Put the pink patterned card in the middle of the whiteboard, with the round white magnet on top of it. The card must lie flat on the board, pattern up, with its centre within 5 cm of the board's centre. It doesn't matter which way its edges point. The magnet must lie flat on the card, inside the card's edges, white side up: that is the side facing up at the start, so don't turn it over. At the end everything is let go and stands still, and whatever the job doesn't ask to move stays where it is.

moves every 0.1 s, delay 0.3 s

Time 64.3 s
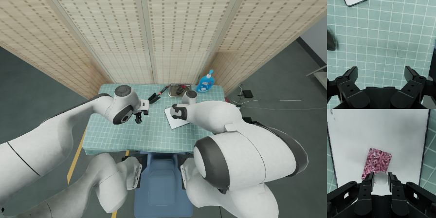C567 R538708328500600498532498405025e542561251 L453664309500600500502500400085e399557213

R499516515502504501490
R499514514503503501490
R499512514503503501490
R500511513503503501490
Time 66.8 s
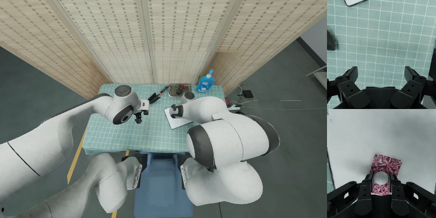C567 R539716332500600500528499404025e539566259 L453664309500600500502500400085e399557213

R500499499500500500540
R501498499500500500540
R501497499500500500540
R501488499500500500540
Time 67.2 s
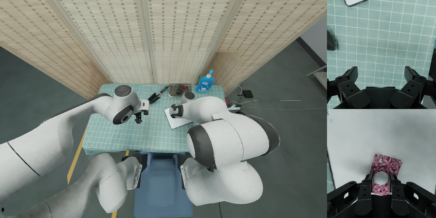C567 R539716332500600500528500404034e540566259 L453664309500600500502500400085e399557213

R501479499500500500533
R501463496500500500524
R502448491500500500515
R503441483499499499506
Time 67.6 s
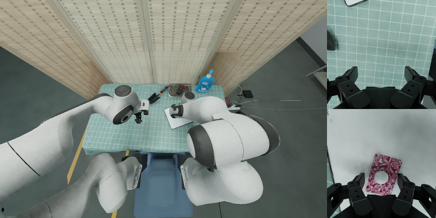C567 R539715333500600500528500404070e540565257 L453664309500600500502500400085e399557213

R503440474
R503448468
R503458465
R503470468
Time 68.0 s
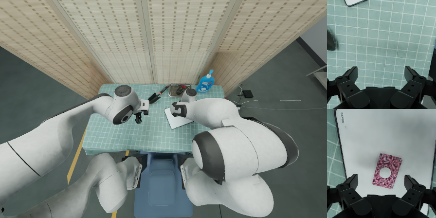C567 R539703334500600502527502404085e543561250 L453664309500600500502500400085e399557213

R503478472
R503487477
R503492481497499499500
R503495484497499499500
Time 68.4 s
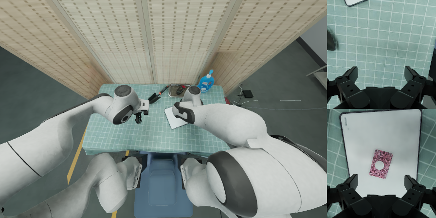C567 R539693329499600502528502404085e547556240 L453664309500600500502500400085e399557213

R503497486497499499500
R503497487
R502497487
R502496487
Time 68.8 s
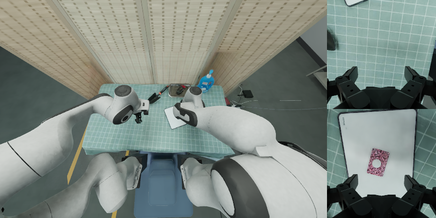C567 R539692328499600502527502404085e549555237 L453664309500600500502500400085e399557213

R502496487
R502496487
R502496488
R502496488
R502496489
R502497491
R502497491
R502497491
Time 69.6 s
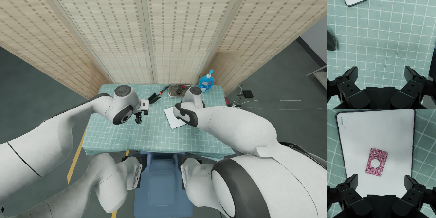C567 R540691327499600501527501404085e549555236 L453664309500600500502500400085e399557213

R502497492
R502497492
R502497492
R502497492
R502497492
R501497493
R500497495
R500498497
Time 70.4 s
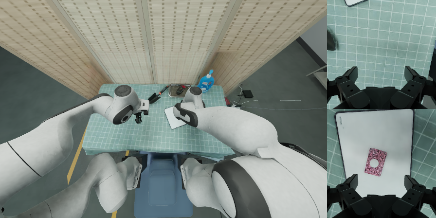C567 R540691326499600500528500404085e549555236 L453664309500600500502500400085e399557213

hold
hold
hold
hold
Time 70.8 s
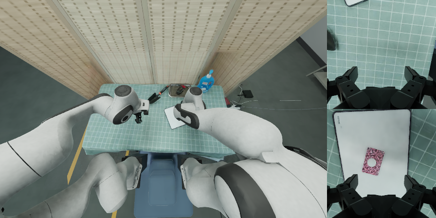C567 R540690325500600500529500404085e550554234 L453664309500600500502500400085e399557213

hold
hold
hold
hold
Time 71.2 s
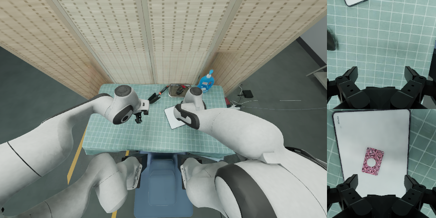C567 R540690324499600500528500404085e550554234 L453664309500600500502500400085e399557213

hold
hold
hold
hold
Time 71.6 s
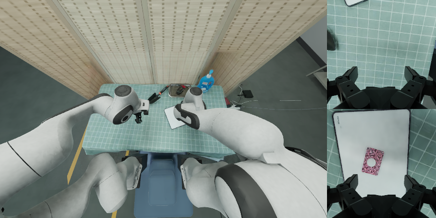C567 R540690324499600500528500404085e550554234 L453664309500600500502500400085e399557213

hold
hold
hold
hold
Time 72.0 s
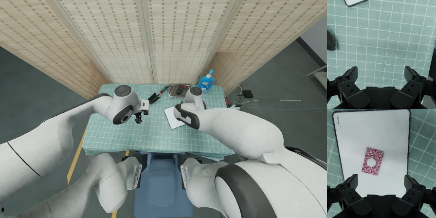C567 R540690324499600500528500404085e550554234 L453664309500600500502500400085e399557213

done
